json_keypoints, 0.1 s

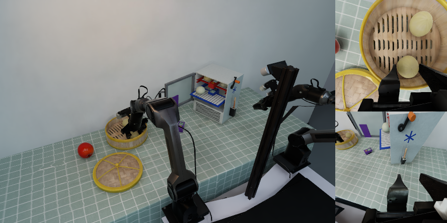R 224 -254 202, 72 19 -66, 26 -96 0, 52. L 455 324 56, 32 8 -94, 23 -97 0, 62. Camera -441 580 841, 73 -37 -58, -45 -89 0
{"right": {"points": [137.1, -277.6, 281.5, 214.4, -219.7, 201.7, 233.2, -288.9, 201.9]}, "left": {"points": [417.1, 315.0, 169.2, 464.7, 284.1, 55.8, 446.2, 364.0, 55.9]}}

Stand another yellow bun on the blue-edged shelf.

{"right": {"points": [137.0, -277.7, 281.5, 214.3, -219.6, 201.7, 233.2, -289.2, 202.1]}, "left": {"points": [418.8, 315.1, 161.6, 467.5, 283.9, 48.7, 449.2, 363.8, 48.5]}}
